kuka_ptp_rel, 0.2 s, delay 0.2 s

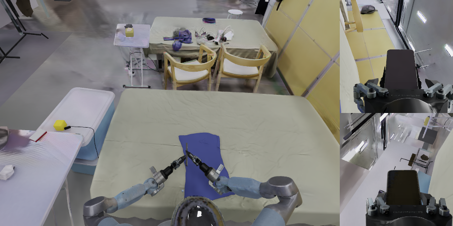R joints -163 -43 81 93 156 22 -53, 549 -39 221, 64 75 14, 34 -12 -93, 71. L joints 23 -49 48 -86 -129 -5 45, 523 -33 212, 57 -76 31, -35 12 93, 99. Camera -45 72 1269, 67 1 -74, 3 -100 2

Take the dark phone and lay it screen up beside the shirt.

R: PTP_REL {A1 1.04, A2 2.27, A3 -0.76, A4 -0.14, A5 -0.80, A6 -1.95, A7 -0.73}
R: GRIP(29.6)
L: PTP_REL {A1 0.70, A2 1.20, A3 0.07, A4 -0.30, A5 0.11, A6 0.18, A7 1.09}
L: GRIP(99.6)
